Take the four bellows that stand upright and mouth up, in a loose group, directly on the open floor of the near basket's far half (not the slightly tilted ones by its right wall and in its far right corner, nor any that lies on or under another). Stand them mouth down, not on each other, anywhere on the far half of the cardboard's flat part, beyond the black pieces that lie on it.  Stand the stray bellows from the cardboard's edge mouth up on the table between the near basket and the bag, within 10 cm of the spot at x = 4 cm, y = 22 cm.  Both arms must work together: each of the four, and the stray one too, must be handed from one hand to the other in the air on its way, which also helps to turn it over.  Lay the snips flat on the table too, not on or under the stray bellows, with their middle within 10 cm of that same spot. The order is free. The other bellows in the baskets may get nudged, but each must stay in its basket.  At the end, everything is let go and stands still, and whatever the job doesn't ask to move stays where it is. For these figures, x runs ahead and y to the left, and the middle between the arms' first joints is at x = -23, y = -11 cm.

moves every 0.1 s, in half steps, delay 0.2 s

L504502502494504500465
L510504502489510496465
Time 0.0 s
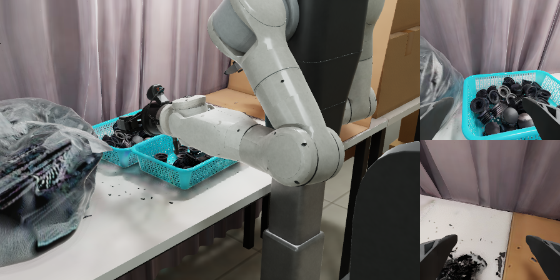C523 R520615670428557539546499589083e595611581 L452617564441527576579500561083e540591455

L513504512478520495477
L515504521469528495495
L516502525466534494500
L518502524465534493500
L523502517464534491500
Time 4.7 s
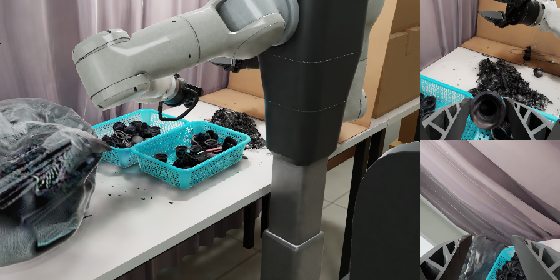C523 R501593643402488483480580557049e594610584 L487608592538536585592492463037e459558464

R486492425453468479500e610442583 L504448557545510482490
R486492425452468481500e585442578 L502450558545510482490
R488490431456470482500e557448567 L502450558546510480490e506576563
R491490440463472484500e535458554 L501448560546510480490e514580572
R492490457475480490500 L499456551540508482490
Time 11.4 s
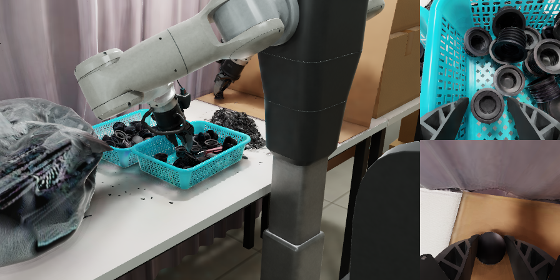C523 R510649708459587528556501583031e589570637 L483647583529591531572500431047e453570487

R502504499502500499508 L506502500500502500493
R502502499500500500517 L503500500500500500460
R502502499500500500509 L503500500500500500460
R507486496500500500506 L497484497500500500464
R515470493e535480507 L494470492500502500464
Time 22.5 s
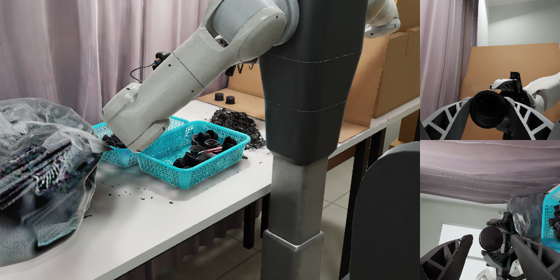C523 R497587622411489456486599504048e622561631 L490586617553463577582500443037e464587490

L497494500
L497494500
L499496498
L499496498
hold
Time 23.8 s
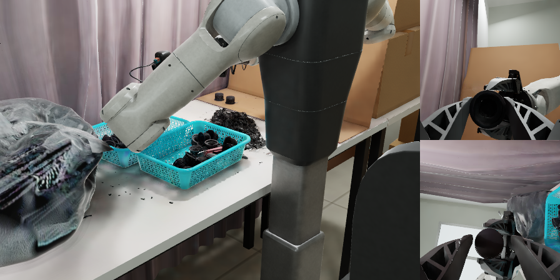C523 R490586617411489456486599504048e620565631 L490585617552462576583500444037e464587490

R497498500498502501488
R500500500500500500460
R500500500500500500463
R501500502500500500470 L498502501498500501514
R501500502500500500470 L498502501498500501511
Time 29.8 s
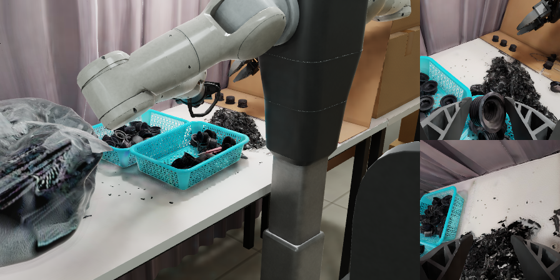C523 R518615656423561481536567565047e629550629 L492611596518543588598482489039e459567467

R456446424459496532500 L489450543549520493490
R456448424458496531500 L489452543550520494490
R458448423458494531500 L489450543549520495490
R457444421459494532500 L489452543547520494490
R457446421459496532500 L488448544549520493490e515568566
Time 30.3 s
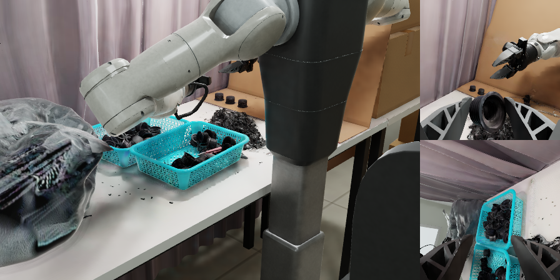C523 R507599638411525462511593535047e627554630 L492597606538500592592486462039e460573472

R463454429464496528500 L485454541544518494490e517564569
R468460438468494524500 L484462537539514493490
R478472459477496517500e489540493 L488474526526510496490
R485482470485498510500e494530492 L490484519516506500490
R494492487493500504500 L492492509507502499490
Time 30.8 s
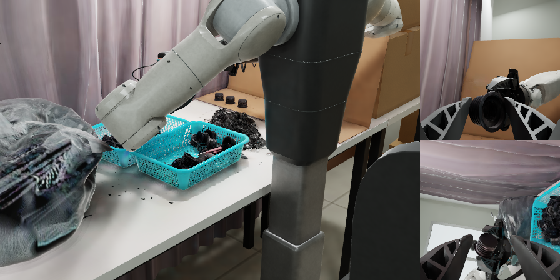C523 R498588623410491457487599507047e624561630 L491586615552465578583498445039e463585486

R498496494 L497494505
L498496501
L498496501
L498496501
L500496500
L500496500
L500496500
L500496500
L500496500
L498496501
L498498501
L501498502
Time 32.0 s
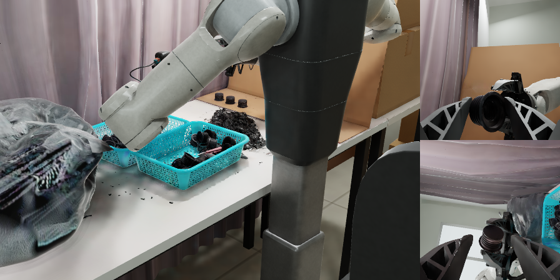C523 R497587622410488457485599504047e623565629 L490585616552463577583500444039e463587491

hold
R499500498500494500500 L501498502502506499490
R499500498500488500500 L503498500502514499490
R498500504498478504500 L501498502502528499490
R498500504500468506500 L503500500502540496490
R495500510498470504500 L500502503500538497490
R493498511498474504500 L498506504500532497490
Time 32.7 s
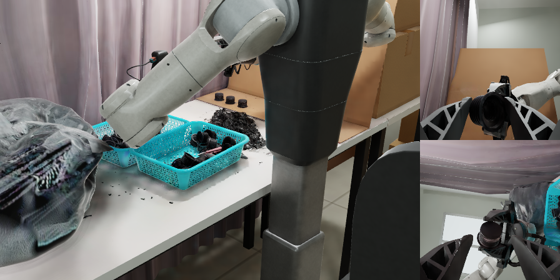C523 R498587620419487442484599500047e618568630 L492584615566460564569499428039e463587497

R495500507500482503500 L498504504500522497490
R495498507498490501500e473488518 L498504504499514498490
R498500504e486482514 L497502503498506501490
R498502504
hold
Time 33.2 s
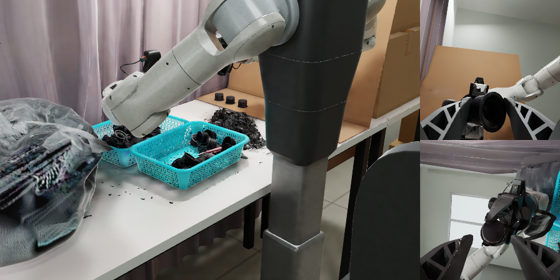C523 R497587621429485431482598496047e608572633 L492584616575458551555499417039e463587509

hold
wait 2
R488498489
R473496478
R466494469
R467494470e482492510
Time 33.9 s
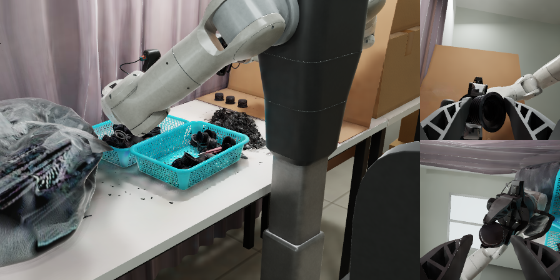C523 R494587620429485432483598497047e607571634 L492584616576459551555499417039e463587509

R478494477e486484512
R486498483
R495500494502500499488
R497500497500500500488
R500500497500500500460
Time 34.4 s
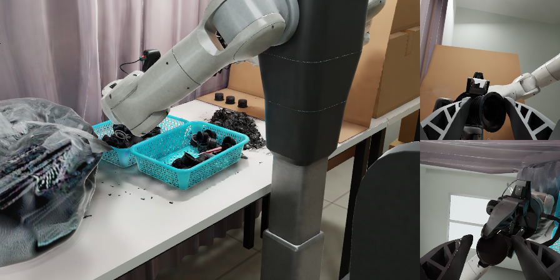C523 R489585615429485431482598496043e604570635 L492584616576459551555499417039e463587509

R500500500500500500463e498482510
R502496499498500501469e496478511 L500502500500500500514
R500496497501500502469 L500502500500500500512
R511500509501500502469 L487510490500500500511
R524506522 L476514481
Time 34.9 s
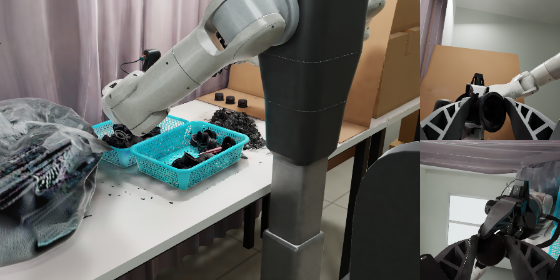C523 R489586615428485432482598497031e605567636 L492585616576459551555498417049e462586508

R542532549517504489490 L471534459488496513476e475476453
R554552567533508480490e542454503 L473550441475494526475e463458416
R558558577542512475490e547446502 L491550434470494536485
R557560573545512475490 L510542441469496537500
R554560567545512475490 L518538440467496539500
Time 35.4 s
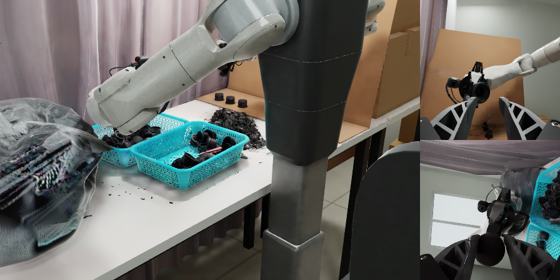C523 R500595628425506434494598516031e611561636 L486595606578481559559495420026e458579496

R550558565545512475490 L520536443467496539500
R549558563545510475490 L523536444469496537500
R548558562545510475490 L524536445467496536500
R548558562545512475490 L524536445466494537500
R549556561545510475490 L523536446469494537500
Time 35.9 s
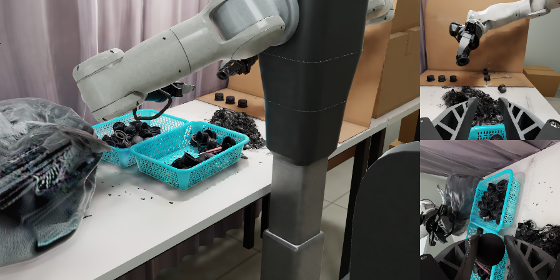C523 R513611645425548454519582554031e621553634 L489608591573528562566492426026e455566477

R552558561545510475490 L523536444469496537500e510472460
R550558562545510475490 L521538445466496537500
R551558559543510474490 L523534446467496536500
R549558558542510475490 L521534448469496537500
R549560558542510475490 L521538445467496539500
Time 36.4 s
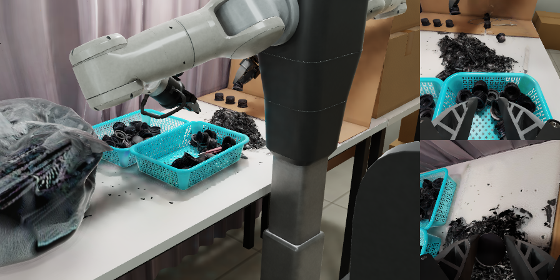C523 R526626663437577487542547578031e626548631 L492619577552569551574494433026e456558468

R552560558543510474490 L521538445466496537500
R544552549539510478490 L525544458473496531500
R538546541531508481490 L524552469478498527500
R526534525521504487490 L521544482485500513500
R516524515513502491490 L514528498495502504500
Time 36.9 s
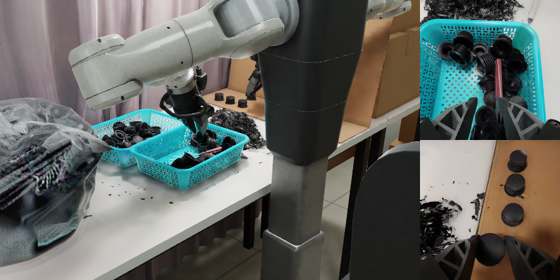C523 R539640678455586523555507583031e628548630 L495632565523592530579500438026e455560471

R507512505506502495490 L501516502
R500504500 L504506499
hold
hold
hold
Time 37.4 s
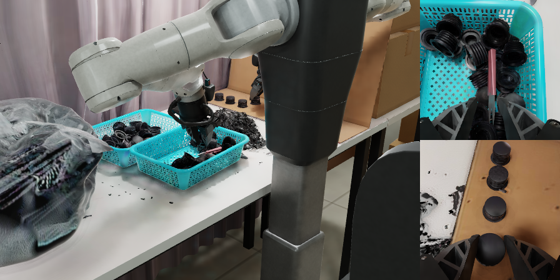C523 R541643680459587529557500582031e627549631 L497635565522594528578500437026e454562476

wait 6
R500514500 L505516503
R500526500 L512534505
R503532497 L512544505
R503532497 L509544508
R502524499 L504532507
R503516500 L503522503e495498515
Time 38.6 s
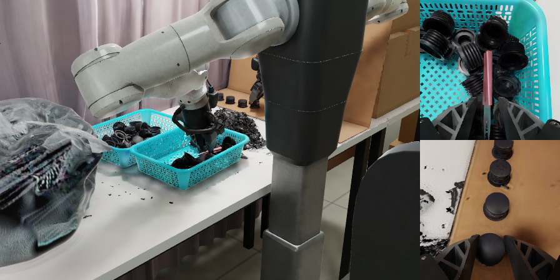C523 R540648680459586529557499582031e626551631 L499642567522593529578501437026e454565478

R503508500500500500514 L502512499499500498489e492488512
R504506499500500500507 L497506497499500498489
R503506497500498500517 L495502497498500501479
R502502499500500500509 L495502497498500501484
R509488495500500500506 L494488500498500501495
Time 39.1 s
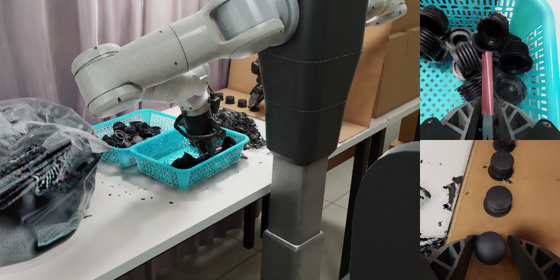C523 R540649680459586529556500583042e626551631 L500645567523593528578500437006e453565480

R516472491 L494474502500500500495
R526452472500488497500 L485442510501500502495e487464503
R532438457500476494500 L476418512e480442507
R528456450502462493507 L448418494504492507495
R518476448502452493507 L427430470503486510495
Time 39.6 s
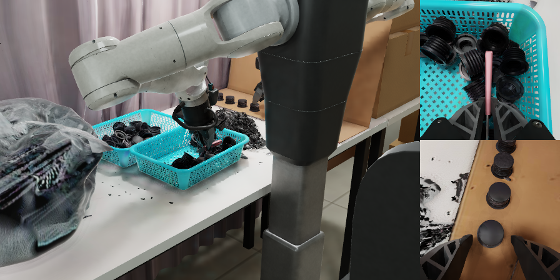C523 R546642675459588525549498587048e630546629 L498634569523593528578499437006e453560477

R519494445501450489500 L416454451503482510495
R517498449501452489500 L412472446505482512495
R514500449501450489500 L411490436505480512495
R513502450502450490500 L415496431506478513495
R513502450502450490500 L418500425505478512495
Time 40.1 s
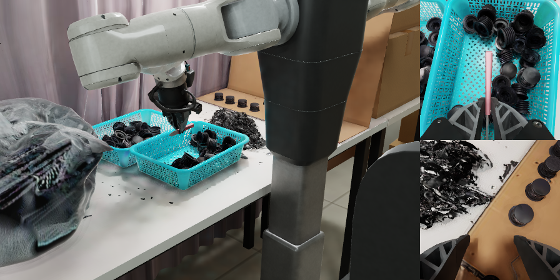C523 R550639662460591508506494600054e635541625 L477624557510594534586509450006e459546460

R514502449501450489500 L421500426503480510495
R513502450501450489500 L420510424505480515495
R513502450501450489500 L418518423507478520495
R511502448501450489500 L443544430509482529495
R511502448501450492500 L464564439511486538495
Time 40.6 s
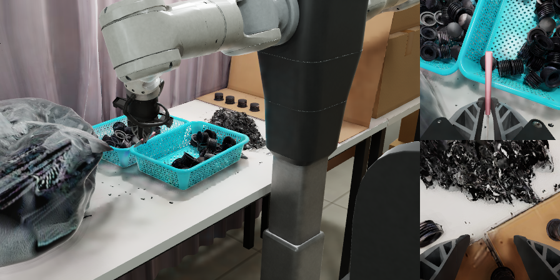C523 R554640650469595493460494592054e636541625 L456625538490591540591524468006e475537443

R511502448501450492500 L514576446511494535495e498476504
R514502449501450489500 L542580448509498535495e470496520
R511502454499456490500 L561562448505502522495
R509502461501462492500 L558540448502502512495
R506500474500474494500 L534522460501498507495
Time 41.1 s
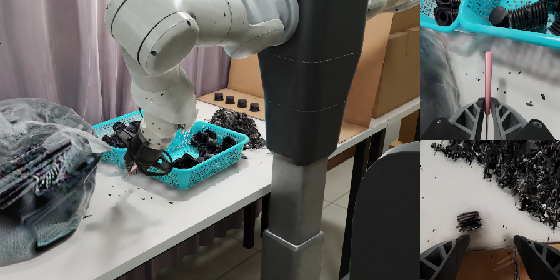C523 R558640638483597484425498566054e634542626 L457641526460578548580555477006e478533441

R503500479500482497500 L526516475500500503495
R502500490500492500500 L511506488
R502500493 L505504493
hold
hold
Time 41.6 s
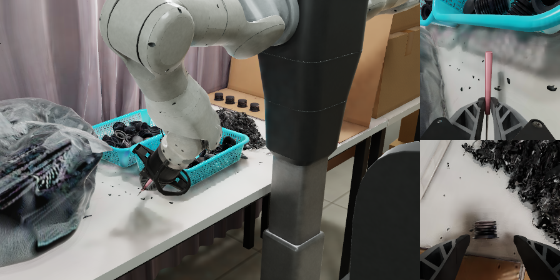C523 R558640634488598483417499555054e634543626 L462643520457576548578559477006e476535443

hold
R505508493499494498500 L499514498
R507516489499488498500 L499526498
R505524488499488498500 L499530498
R504528489502492499500 L499528498
R501532492 L497520500
R501532492 L497514500
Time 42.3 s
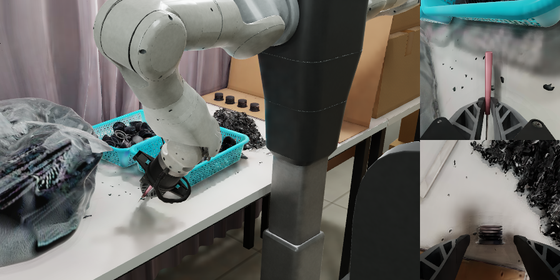C523 R559644632489598482413499549054e633544627 L462649520457576548578559477006e473538444

R500530494 L497504500500498500514
R499528496 L500498500500500500511
R500522497 L498490501501500502524
R502516499 L498484501500500500516
R501508502 L498488501500500500510
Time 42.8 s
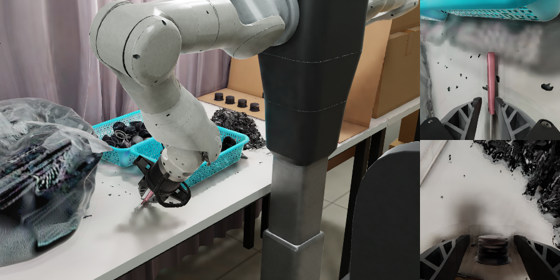C523 R558651630490598482412499548054e631547628 L462650520457576548578559477022e472539445

L497494503
L497496503
L498498501
hold
hold
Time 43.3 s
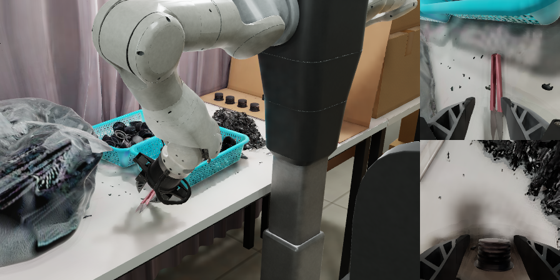C523 R558652630490598482413500548054e630547629 L462649520457576548578558477031e473538444

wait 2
R500500500499500498481 L496494501
R500500500499500498481 L494488502
R500498500500500500460 L486480512
R500498500500500500463 L480474523
R498480501500500500466 L467470536501500502524
R496462501498500501466 L461468544500500500524
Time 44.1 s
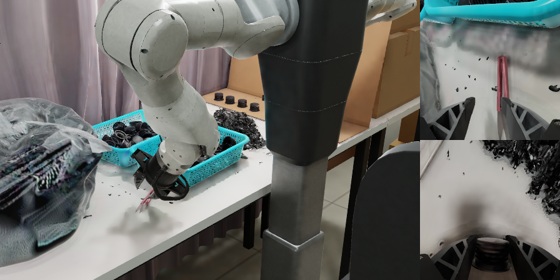C523 R559652630491598482412500548034e630547629 L460645522457576548578559477031e474537444

R479426497493508504467 L459466551500498500514
R468400490484514503490 L462464554
R453410491474522506490 L466464558
R444432487465532509490 L467464557
R446452486461536507490 L470460557
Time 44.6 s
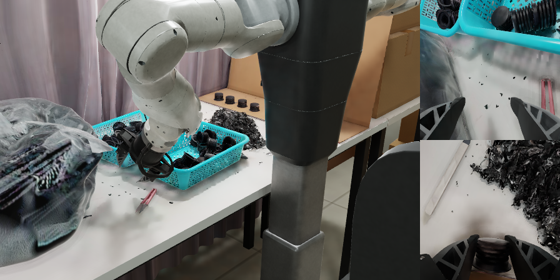C523 R554635627487594470418506557033e631545628 L450638534456577547578558477055e473538444

R447460484460534505490 L471456556
R449468483460534505490 L477454556506502500500
R447472484460536505490 L484452555509502498500
R450476485461536504490 L495452556513504494500
R450478485460536502490 L502452561518506493500
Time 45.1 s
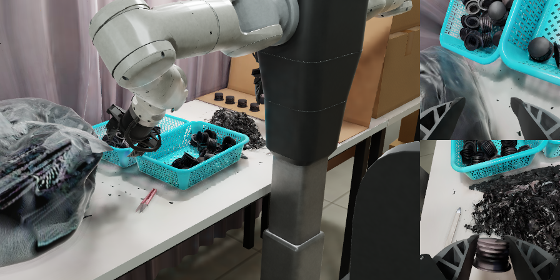C523 R540625621468577444439528574033e628547630 L444627547457576549578558478055e470541447

R450478482459536504490 L512456558523506491500
R450480482460534505490 L517458557528506489500
R455484481459534504490 L520466548529506488500
R453484479459536504490 L524470543528506489500
R453484479459536504490 L526476533527506488500
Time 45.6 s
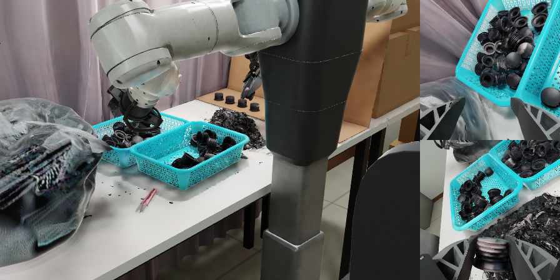C523 R526618617445551434461554574033e626551631 L448616562467566567582555486055e469541447

R452482478459534504490 L529478531528506487500
R454482476459532504490 L529484525527506488500
R454480476460534505490 L534486524525506486500
R454482474457534505490e505526490 L535486523525506486500
R454482471457532505490e502530490 L538486523527506488500
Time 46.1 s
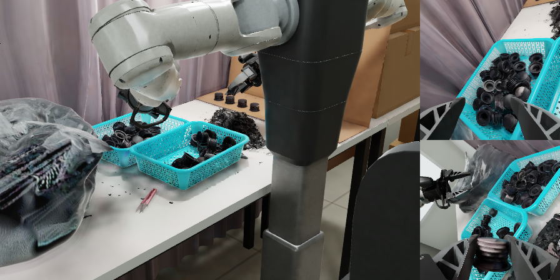C523 R513613613422524442481579559033e626555631 L455610571477550584587549494055e469541447

R452480475457534505490 L540486519527506488500
R454478476459534504490 L543486516527508488500
R454478474459534504490 L543486516527508488500
R453480472457534505490 L543488516525506486500
R453480472457534505490 L543486516525506486500
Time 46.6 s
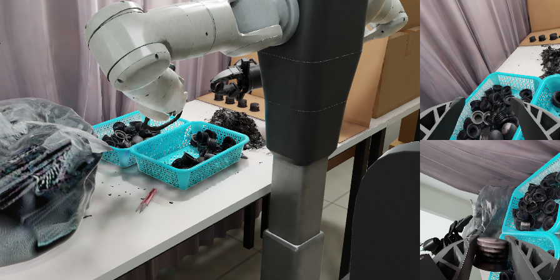C523 R501607608406502465491595529033e625562629 L465604576487529595592540500055e467544450

R454480474457534505490 L544486518528506487500
R454478474458532507490 L540486519527506488500
R453478472457532505490 L537488519524508488500
R452478475457534505490 L530490519522506489500
R452476475458534507490e468588451 L524492519521506490500e491540521
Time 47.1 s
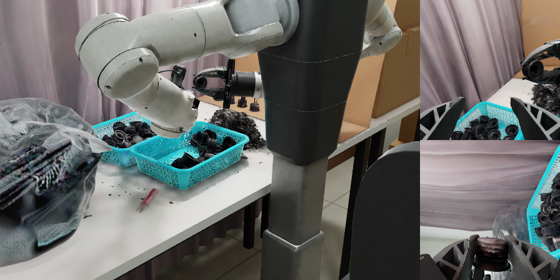C523 R488603603400491498491599494033e620575624 L476599582495505600595530503055e462549456

R461480478463530506490e467580446 L519494516515504493500e498534513
R469482485467526504490 L510498512510502494500
R475486490477518504490 L506496510507502496500
R479488491483512504490 L504496507506502498500
R490494498491508502490 L503498503
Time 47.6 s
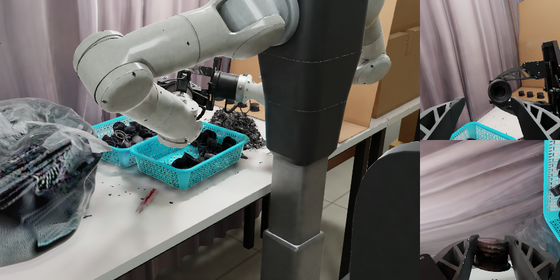C523 R478598598404490526482593468033e613591615 L480598586498493600597523503055e460556461

hold
hold
hold
hold
L500498513
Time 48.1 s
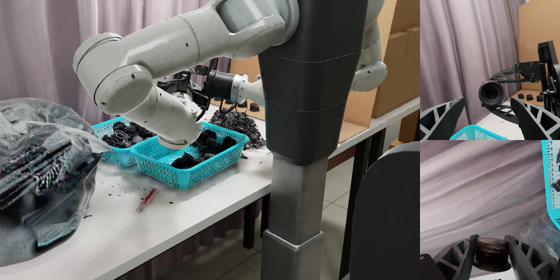C523 R477598598405490529480592465033e610595612 L480597586499491600597523503055e459558462

L502498524
L501498536
L501498541
L500496537
L499498530
L498498520
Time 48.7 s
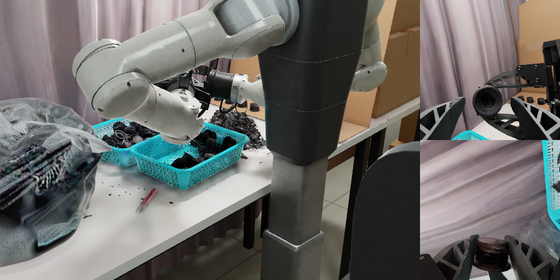C523 R477598598405490529480592465033e610595612 L481597594499491600597522503055e457561467

L499498511
L498500504500498500487
L497500503500498500487
L498502501500500500460
L500502500498500501460
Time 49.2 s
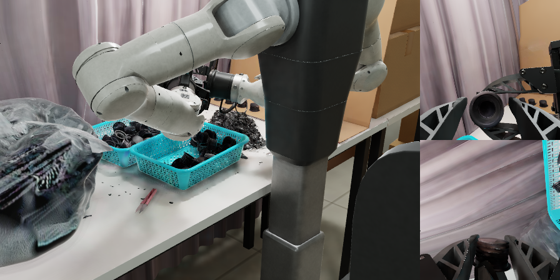C523 R477598598405490529480592466033e610595612 L481597597498491600597522504043e456563470

R500500500500500500517 L500502500498500501465
R500500500500500500517 L500502500500500500465
R507500496500498500515 L501496483499500498465
R515502495 L502490469
R533504496 L488502442480498496490
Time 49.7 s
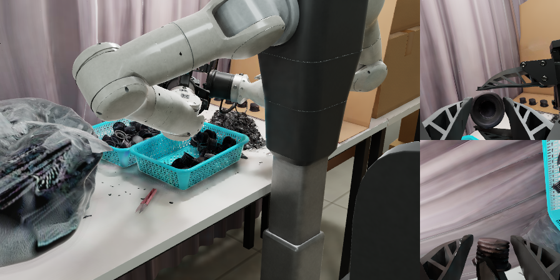C523 R478598598405490529480592466048e612594613 L481596596498491600597523504036e458560467

R549506495 L472518424462496493490
R557506517 L457524429455494491490
R559506539 L455528441453494488490
R551502554 L452528444453494491490
R541502554 L451528442453494491490
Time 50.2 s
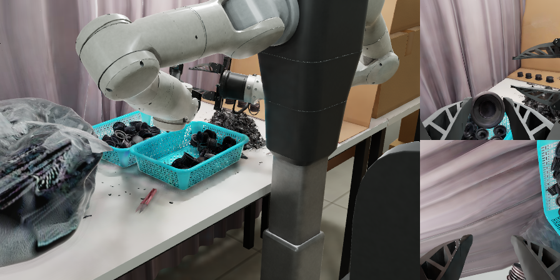C523 R489598602405490529480592465048e620587614 L473602579495524597599516502036e465546452

R529500546e532462507 L454530440453494491490
R524500537e525472502 L455530438451494492490
R516504525 L459532433451492492490
R511502517 L460530432453492491490e509480495
R504502507 L463540426451492489490e497486503
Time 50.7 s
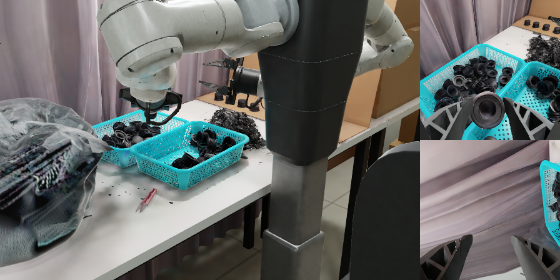C523 R496598612405490529480592465048e628578617 L462612563494565576600507502036e473536444

R503502503 L464550420450494490490
L473570426458494491490
L481588432467494492490
L500602445479496494490
L510602462493498498490
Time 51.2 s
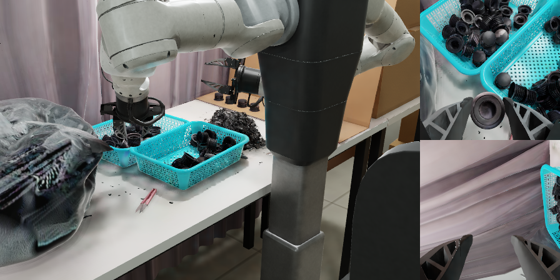C523 R497598613405490529480592466048e629576618 L454627544497589545600501506036e472536446

L513580476
L510560481
L504540489
L503530492
L502524496
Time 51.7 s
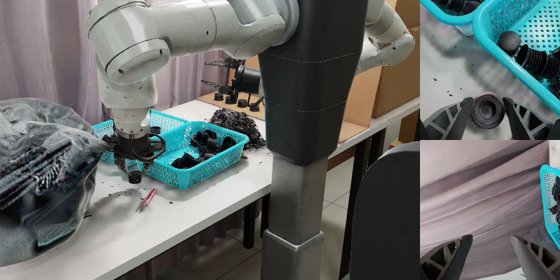C523 R497599613405490529480592465048e629576618 L456645538497590543600500507036e468540449

L503522497
L503514497499500498514
L502506499499500498508
L502506496499500498512
L502502496
